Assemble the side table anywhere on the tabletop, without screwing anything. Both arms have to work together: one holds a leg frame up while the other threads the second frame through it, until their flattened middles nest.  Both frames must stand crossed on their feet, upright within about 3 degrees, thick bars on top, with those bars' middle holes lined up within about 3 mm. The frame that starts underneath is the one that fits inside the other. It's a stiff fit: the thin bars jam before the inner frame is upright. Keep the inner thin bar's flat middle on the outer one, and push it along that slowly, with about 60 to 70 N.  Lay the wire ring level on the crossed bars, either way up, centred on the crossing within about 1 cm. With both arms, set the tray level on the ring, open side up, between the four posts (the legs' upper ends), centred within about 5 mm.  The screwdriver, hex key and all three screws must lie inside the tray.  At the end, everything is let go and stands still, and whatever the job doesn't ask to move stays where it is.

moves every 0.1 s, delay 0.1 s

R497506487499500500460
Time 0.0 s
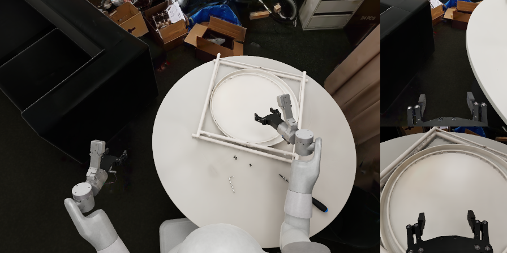C567 R583746366471558576594501535071e593734240 L424749322514559579599497485071e449739206

R494513473498500499460
R495515475498500499465
R495516474498500499485
R495516470498500499494
R494517468497500499500
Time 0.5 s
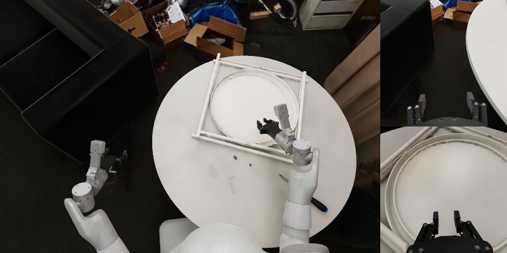C567 R581751356471560575594501535026e592737231 L424749322514559579599497485071e449739206

R495517468497500499500
R494518467497500499500
R494518468497500499500
R494517468497500499500
R494517467497500499500
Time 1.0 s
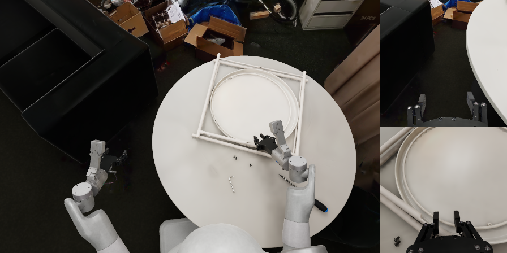C567 R577759340472564572593501536025e590738216 L424749322514559579599497485071e449739206

R494517468496500499500
R495517468496500498500
R495516469497500498500
R493515472497500499500
R495512479
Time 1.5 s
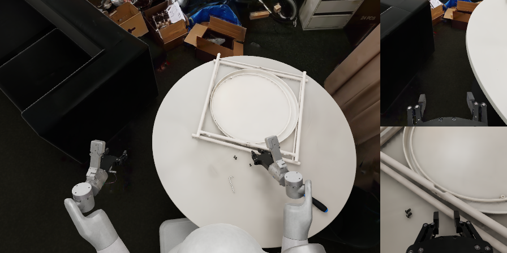C567 R575766325474568568593500536025e588736202 L424749322514559579599497485071e449739206

R496509484498500499500
R497508485
R497506487498500500500
R498506489
R498504492
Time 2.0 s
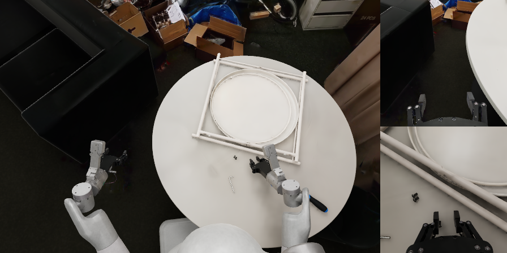C567 R573770318474570566593500536025e586734195 L424749322514559579599497485071e449739206

R498504492499500499500
R498504492
R498504492
R498504493499500500500e507496494
R499502496e508497498
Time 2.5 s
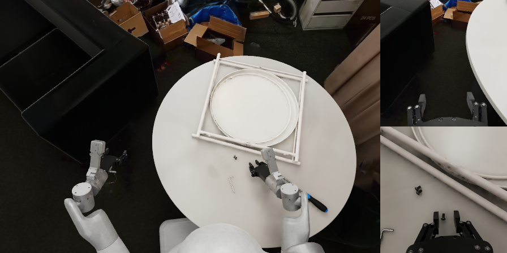C567 R573771314475571566593500536025e585733191 L424749322514559579599497485071e449739206

R500501498
hold
hold
R498507502
R497512504
R497513505
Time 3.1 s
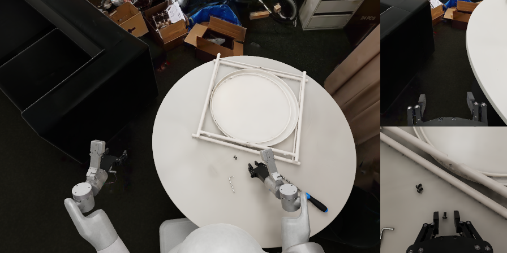C567 R572773314475572565593500536025e587732191 L424749322514559579599497485071e449739206

R498507504
R498506502
R499507502e505500502
R499506501e507499502
R500506500
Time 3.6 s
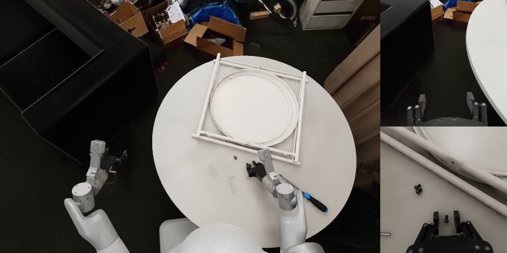C567 R571777315475571565593500536025e586733192 L424749322514559579599497485071e449739206

R500507500
R500507500
R499507500
R499506499
R500506498
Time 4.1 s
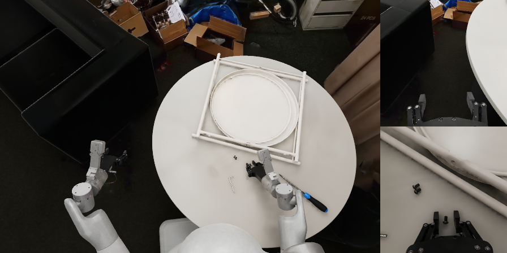C567 R571779316475571566593499536024e587733192 L424749322514559579599497485071e449739206

R500506498
R500506498
R500506498
R500505498
R500505497
R500506497
R500506498
R500505498
R500505497
R500506497
R500506497
R500503498498500500476
R500502498498500500476
R498501498499500500487
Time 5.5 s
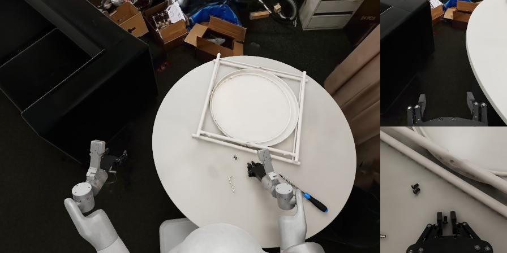C567 R571779316475571566593499536011e587733192 L424749322514559579599497485071e449739206

R498500499500500500494
R499500499500499500494
R499500499500499501494
hold
hold
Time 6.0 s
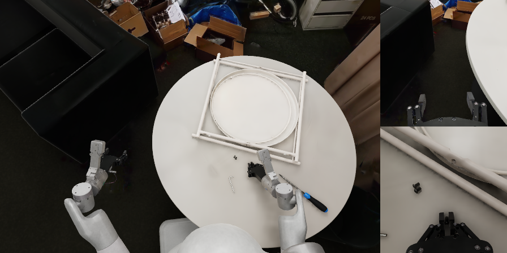C567 R571779315475572565593500536007e588733192 L424749322514559579599497485071e449739206

hold
R501489503
R502477507
R506467525503499500494
R509465538504499500494
R511471541504499500494
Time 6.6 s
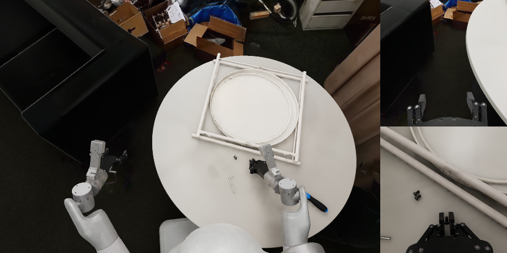C567 R572772320474572564593501537007e590734198 L424749322514559579599497485071e449739206

R510476540504499500494
R509481535503500500494
R509487536
R508494538
R508496536
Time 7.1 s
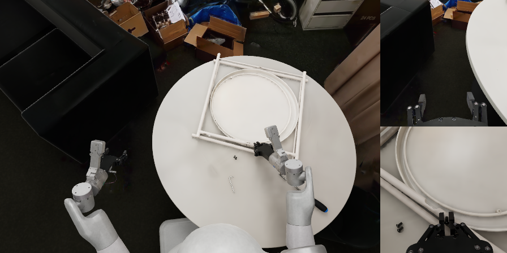C567 R577765337473570566593500537007e595736215 L424749322514559579599497485071e449739206

R507500535
R507506535500500499494
R507508533
R507507531
R506508526500501499494
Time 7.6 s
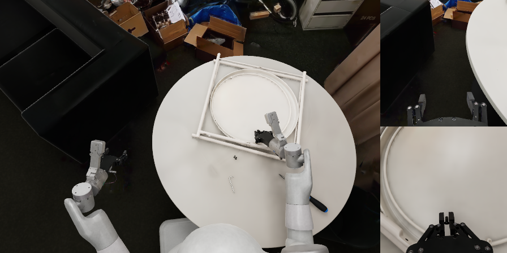C567 R580770353473571566593500537007e596735230 L424749322514559579599497485071e449739206

R505507521
R503504518
R503503515500500500494
R502500510
R501500507
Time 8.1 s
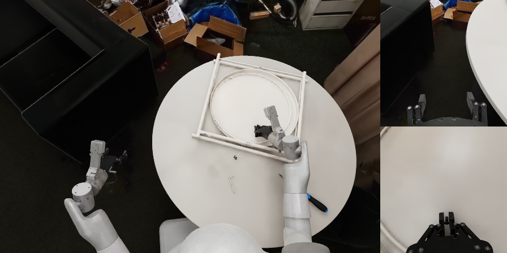C567 R582774361474572565593501536007e595734238 L424749322514559579599497485071e449739206

R501503505
R501504505
R500504506
R500504506
R500504505
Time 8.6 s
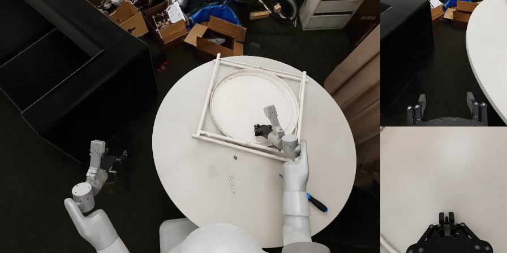C567 R583777363474572565593501536007e595734240 L424749322514559579599497485071e449739206

R500501504
R499498503500500499514
R499497503500500499512
R500497503501500500509
R501497502
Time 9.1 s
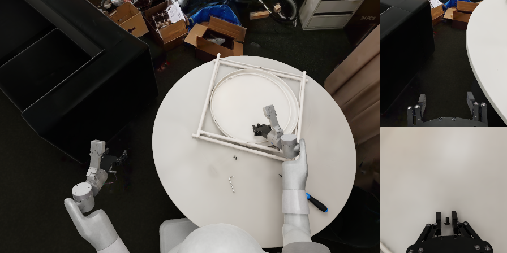C567 R583778363475572564593500537017e595734241 L424749322514559579599497485071e449739206

R500498502
R500498502
R500498501
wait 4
R499485500
R499470499
R493470489500495499509
R487478478500491498509
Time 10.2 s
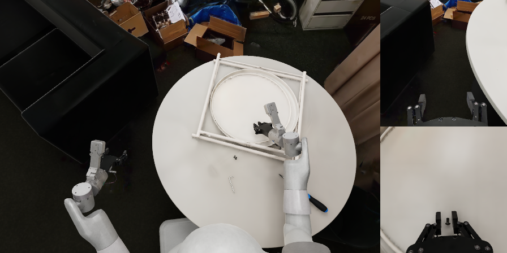C567 R582771363474572564593500537019e596733241 L424749322514559579599497485071e449739206

R490492479499493498506
R490496477499492498500
R485494472499489498500
R483494468498488497500
R490498478498492498500
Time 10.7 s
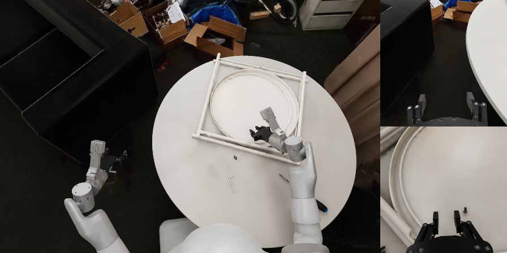C567 R575764351465573559585498552026e604731234 L424749322514559579599497485071e449739206

R490500478499492499500
R485500471499489499500
R482501466498487498500
R490502479499492498500
R491507479499493499500
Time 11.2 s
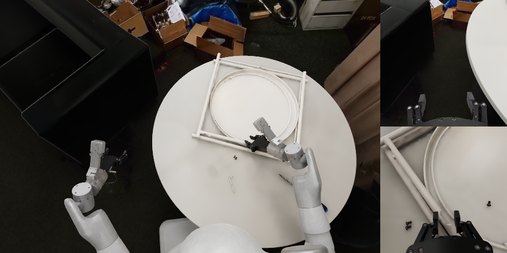C567 R567762339457574551575497567026e610729228 L424749322514559579599497485071e449739206

R486510473498490499500
R485512470497489499500
R490509479498492499500
R493510484498494500500
R493511486498495500500
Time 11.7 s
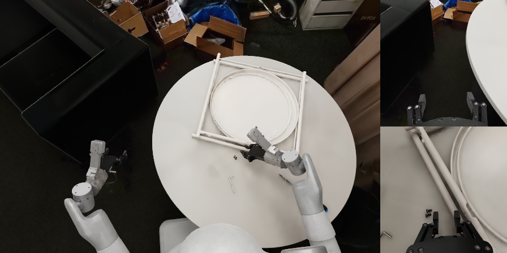C567 R562766328451576543564498577026e614727223 L424749322514559579599497485071e449739206

R494512487498496500500
R496510489499496500500
R497509491499497500500
R498509492498498499500
R497508492498498500500
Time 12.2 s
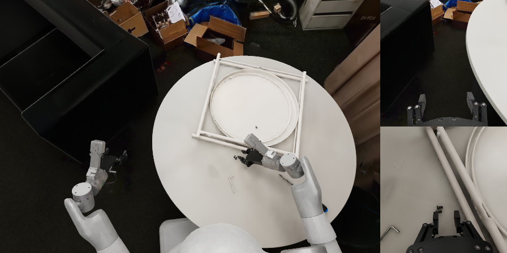C567 R559769323448576539559499581026e615726221 L424749322514559579599497485071e449739206

R498507493499497500500
R498507492
R499506494
R499504496
R499502498
